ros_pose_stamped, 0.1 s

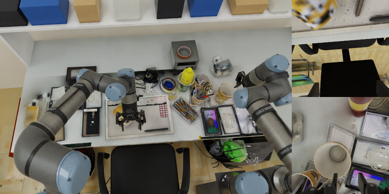R 459 -515 219, 13 8 -99, -97 -22 -14, 36. L 316 52 140, -66 0 -75, -5 -100 5, 88. Camera 5 8 1220, 41 -4 -91, -9 -100 0
right_pose: {position: {x: 0.4595, y: -0.5151, z: 0.2188}, orientation: {x: -0.779, y: 0.622, z: -0.026, w: 0.070}}
right_gripper: {position: 0.0359}
left_pose: {position: {x: 0.3158, y: 0.0515, z: 0.1401}, orientation: {x: 0.935, y: -0.034, z: -0.353, w: 0.014}}
left_gripper: {position: 0.0876}

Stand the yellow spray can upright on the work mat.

right_pose: {position: {x: 0.4596, y: -0.5150, z: 0.2191}, orientation: {x: -0.779, y: 0.622, z: -0.026, w: 0.071}}
right_gripper: {position: 0.0357}
left_pose: {position: {x: 0.3488, y: 0.0696, z: 0.1214}, orientation: {x: 0.983, y: 0.041, z: -0.177, w: -0.034}}
